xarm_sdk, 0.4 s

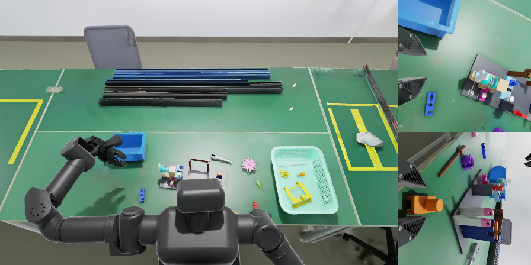R 150 -221 20, 65 71 -27, 74 -67 3, 46. L 390 401 233, 10 -41 -91, -96 -26 1, 35. Camera -161 -12 1384, 54 1 -84, 1 -100 -1
right.set_servo_cartesian([150.5, -221.3, 20.3, 173.3, -74.4, 54.4])
right.set_gripper_position(365)
left.set_servo_cartesian([390.0, 400.6, 233.4, 179.4, -25.1, -74.5])
left.set_gripper_position(278)

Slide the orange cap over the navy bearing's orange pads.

right.set_servo_cartesian([150.5, -221.0, 19.1, 173.4, -74.4, 54.3])
right.set_gripper_position(0)
left.set_servo_cartesian([390.0, 400.8, 233.2, 179.3, -25.1, -74.5])
left.set_gripper_position(286)
